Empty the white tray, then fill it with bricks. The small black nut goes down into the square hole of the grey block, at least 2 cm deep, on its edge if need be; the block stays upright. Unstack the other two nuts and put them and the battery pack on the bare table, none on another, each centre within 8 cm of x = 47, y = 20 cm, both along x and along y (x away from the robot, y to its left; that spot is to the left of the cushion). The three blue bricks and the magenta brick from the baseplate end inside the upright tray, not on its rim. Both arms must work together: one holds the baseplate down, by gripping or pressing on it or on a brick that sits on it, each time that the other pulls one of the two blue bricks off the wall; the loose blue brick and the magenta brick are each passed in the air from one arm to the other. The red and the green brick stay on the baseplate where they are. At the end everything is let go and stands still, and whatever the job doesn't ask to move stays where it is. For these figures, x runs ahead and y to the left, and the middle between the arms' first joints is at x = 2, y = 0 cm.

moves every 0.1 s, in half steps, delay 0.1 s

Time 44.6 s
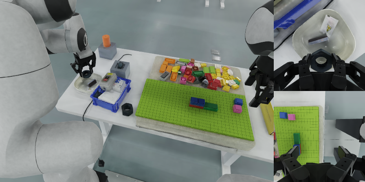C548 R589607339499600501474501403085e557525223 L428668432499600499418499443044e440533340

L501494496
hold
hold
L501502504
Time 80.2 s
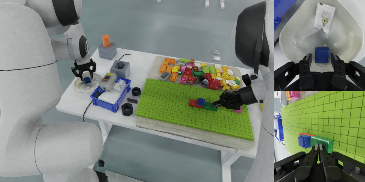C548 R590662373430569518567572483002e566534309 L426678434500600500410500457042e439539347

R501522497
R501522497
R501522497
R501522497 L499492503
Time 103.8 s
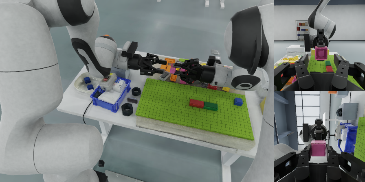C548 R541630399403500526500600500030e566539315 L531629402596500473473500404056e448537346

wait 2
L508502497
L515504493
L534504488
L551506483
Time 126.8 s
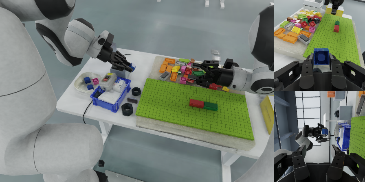C548 R558629394404499528499600498054e577538313 L488639412580559493501486401029e445524326

R501506502 L314532517492472577490
R501506502 L313532521492472577490
R501504502 L313536521492472577490
L314540523492472577490
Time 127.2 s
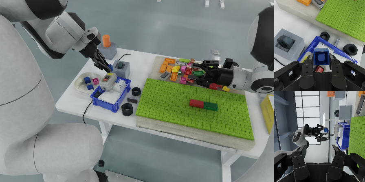C548 R558629395404500527500600498054e577539314 L460644416552585499520486403029e444522320

L318568524494472576490
L321594527495474573490
L354614524495478561490
L388624524495484548490
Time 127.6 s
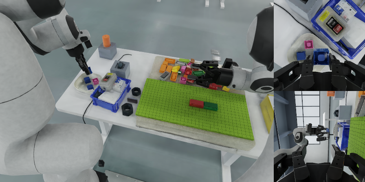C548 R558630395403500526500600499054e577539314 L432652418518598501537494407029e443523323

L435596520496490531490
L467564520498496520490
L484530522500498513490
L489508523503500509490
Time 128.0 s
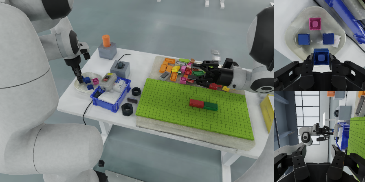C548 R558630395403500526500600499054e577539314 L422666418504600498543497410029e442527332

L490500520503500508490
L489500517503500508490
L490502514503500508490
L491504511502502506490
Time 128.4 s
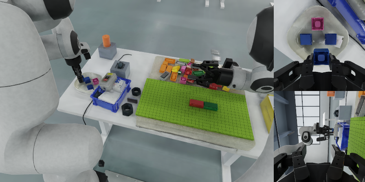C548 R558630395403500526500600499054e577539314 L422665420502600499543498410029e442528333

L496506508
L498506505
L499504503
hold
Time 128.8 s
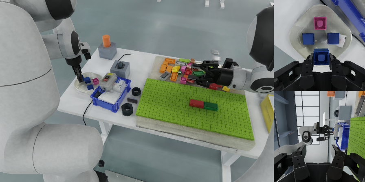C548 R558630395403500526500600499054e577539314 L421666421500600500543500410029e443528334

hold
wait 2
L499506498
L497514499
L497536499
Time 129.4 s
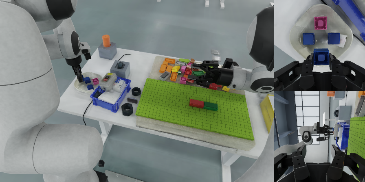C548 R558630395403500526500600499054e577539314 L421666421500600500543500409029e443529335

L497558497
L497564497
L501562497
L504544499
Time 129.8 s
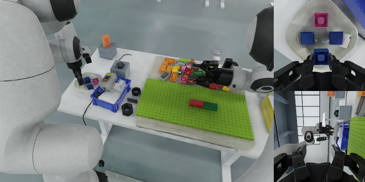C548 R558630395403500526500600499054e577539314 L420673421498600500542500409029e443531338

L506524504
L506510506
L506502506
L508500504502498495490
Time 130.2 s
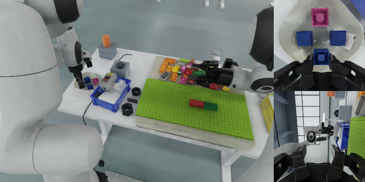C548 R558630395403500526500600499054e577539314 L420677421497600499542500409029e443533341

L508500504501498496490
L507500502500498494514
L507500502501498496513
L504500501501500496513
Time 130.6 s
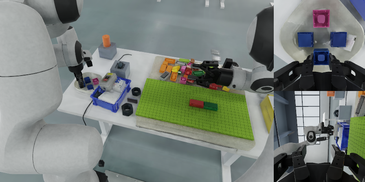C548 R558630395403500526500600499054e577539314 L420677421498600500543500410032e443533341

L499502498499502498507
L499500498
hold
hold
